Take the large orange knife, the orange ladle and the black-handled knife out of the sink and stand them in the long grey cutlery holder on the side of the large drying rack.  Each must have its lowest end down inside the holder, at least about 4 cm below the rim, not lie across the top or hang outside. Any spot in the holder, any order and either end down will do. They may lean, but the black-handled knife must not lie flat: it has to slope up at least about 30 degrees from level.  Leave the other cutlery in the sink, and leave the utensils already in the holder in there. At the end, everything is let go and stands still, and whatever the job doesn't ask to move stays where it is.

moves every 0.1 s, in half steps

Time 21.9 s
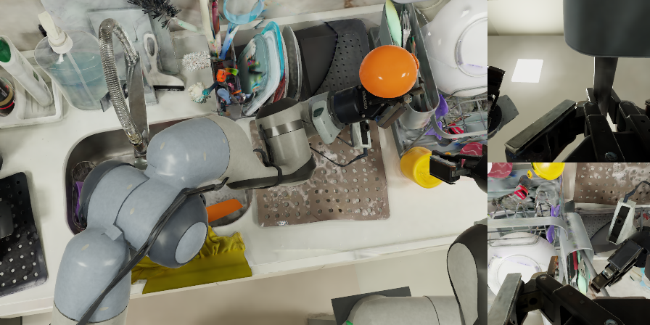C572 R597700323491583555401499485088e591685173 L588707359578437503492495600017e464682289

L504510503504502489490
L501506504504502491490
L498502508503502493490
L498498508503502494490e516514501
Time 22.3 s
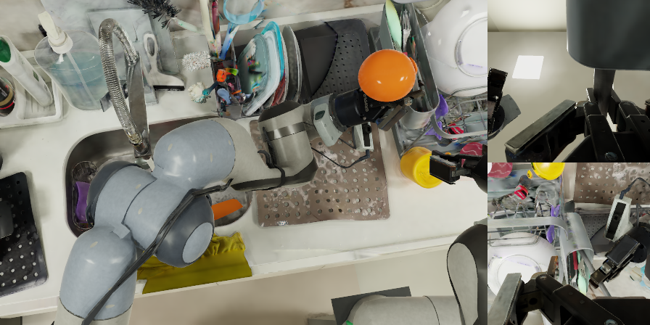C572 R597700323491583555401499485088e591685173 L589709358576435502492495600017e466685290

L498494508e515510499
L499492504
L500492502
L500492502
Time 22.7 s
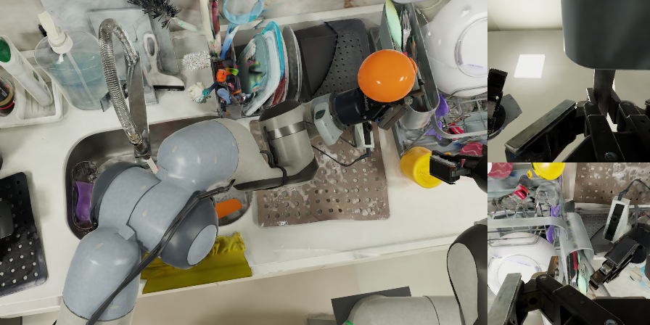C572 R597700323491583555401499485088e591685173 L589708359575434501492493599017e467685289

L497496504
L497500504
L500504502
hold
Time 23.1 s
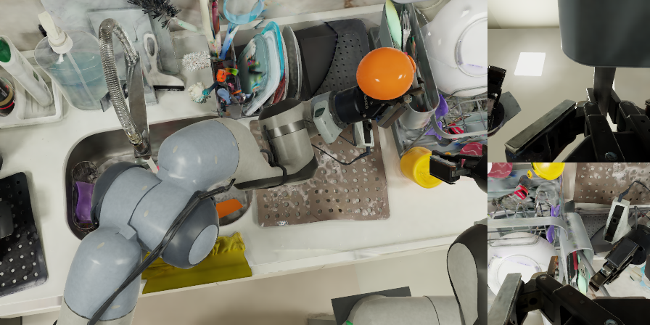C572 R597700323491583555401499485088e591685173 L588708359575434501493493600017e467686289

hold
hold
hold
hold
hold
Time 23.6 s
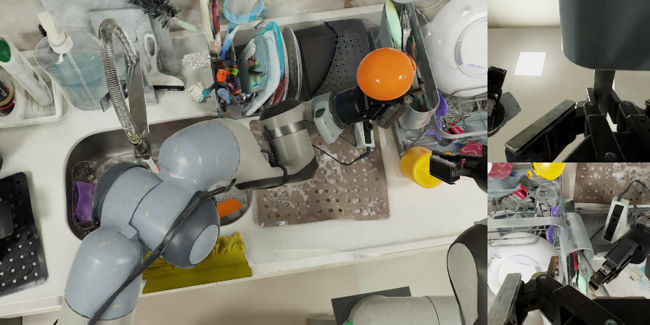C572 R597700323491583555401499485088e591685173 L589708359575433500493493600017e468686290

L498498500500498500528
L498498500500498500528
L498498500500500500528
L500500498500500500516
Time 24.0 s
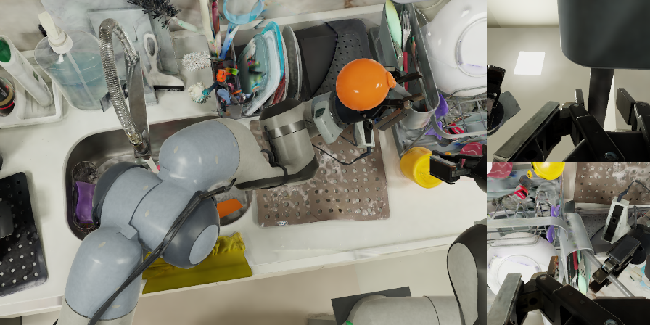C572 R597700323491583555401499485088e590685173 L589708359574433501493494600042e468686290

hold
hold
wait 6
L484516497497500504500
L470528496
